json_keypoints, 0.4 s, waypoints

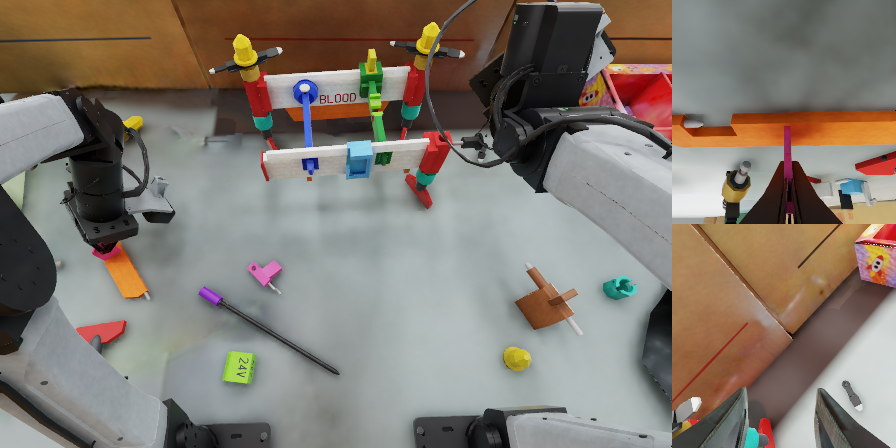R 463 -257 212, 81 -38 -45, -58 -66 -48, 43. L 298 383 42, -31 39 -87, -79 -62 0, 4. Camera 80 6 553, 43 -1 -90, -3 -100 0
{"right": {"points": [365.8, -210.9, 266.1, 480.9, -236.0, 227.1, 444.6, -277.1, 196.9]}, "left": {"points": [334.5, 335.4, 145.7, 288.3, 375.4, 41.8, 307.0, 390.1, 41.8]}}

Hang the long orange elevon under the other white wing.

{"right": {"points": [390.3, -176.5, 273.3, 493.2, -184.2, 206.3, 465.3, -227.8, 190.2]}, "left": {"points": [335.8, 283.1, 186.7, 309.4, 339.9, 83.9, 324.6, 352.1, 88.6]}}
